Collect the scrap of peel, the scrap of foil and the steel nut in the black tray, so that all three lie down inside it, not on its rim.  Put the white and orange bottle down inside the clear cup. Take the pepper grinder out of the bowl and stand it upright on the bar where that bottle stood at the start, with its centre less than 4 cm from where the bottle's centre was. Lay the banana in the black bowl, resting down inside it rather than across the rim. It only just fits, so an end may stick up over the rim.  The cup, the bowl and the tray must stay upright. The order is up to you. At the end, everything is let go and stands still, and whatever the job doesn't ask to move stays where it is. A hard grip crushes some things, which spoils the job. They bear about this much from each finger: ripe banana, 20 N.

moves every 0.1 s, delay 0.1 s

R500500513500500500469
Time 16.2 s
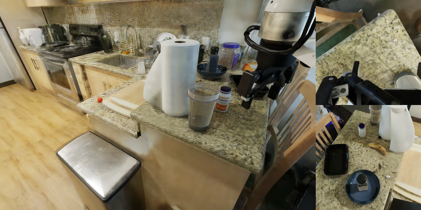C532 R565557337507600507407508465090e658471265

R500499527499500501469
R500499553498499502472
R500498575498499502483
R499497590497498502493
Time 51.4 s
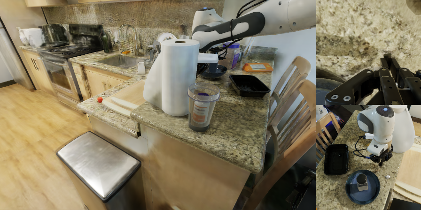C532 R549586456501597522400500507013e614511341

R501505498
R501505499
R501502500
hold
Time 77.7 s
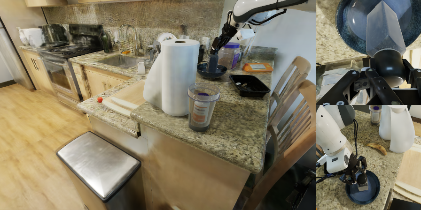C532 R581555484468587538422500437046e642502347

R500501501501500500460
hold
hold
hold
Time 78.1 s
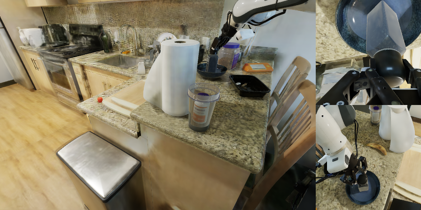C532 R580555485468586539422500437046e642502347

hold
R501490499
R501480499
R501476499
R501472498
R500478496
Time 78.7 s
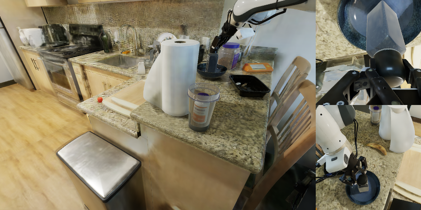C532 R581553486468586540422501437046e642502347

R500483495
R500488494
R501490494
R501491494
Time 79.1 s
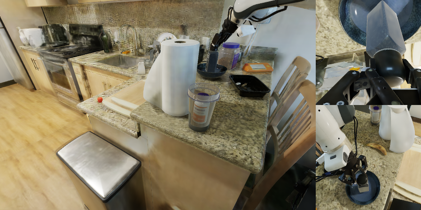C532 R580550486468585541422501437046e642502347

R501491494
R501491495
R500493496
R500496497
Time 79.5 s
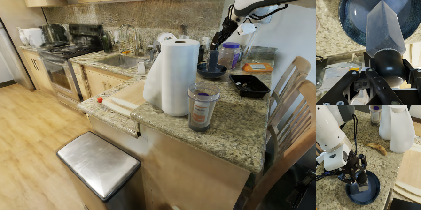C532 R581549485468586540422500437046e641502347

R500498498
hold
hold
hold
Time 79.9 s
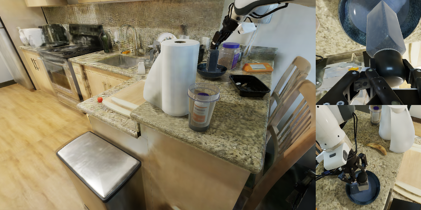C532 R580548485468586539423500437046e641502346

R501486498
R502473496500499500490
R500461481500498500490
R497455466501497501490
R493467445500496501490
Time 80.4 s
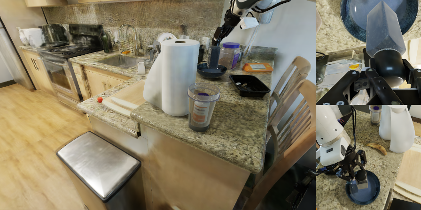C532 R581541483469586540423501437046e641499344

R490482426499496501490
R492500415499496501490
R494512411500496500490
R496521406501497500490
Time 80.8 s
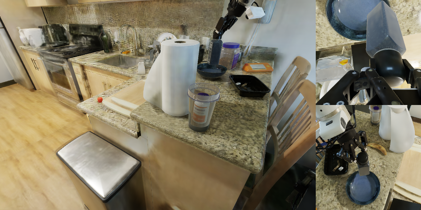C532 R576532466466586537425499434046e643486331

R498524403502497500490
R499525400503497499490
R501524399503497499490
R502523399504497498490
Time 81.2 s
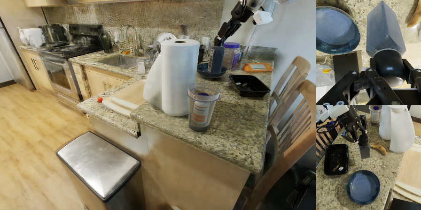C532 R570536440464587534427497431046e644474310

R502521401504497498490
R502520408504498498490
R501518415505499499490
R501516428505499499490
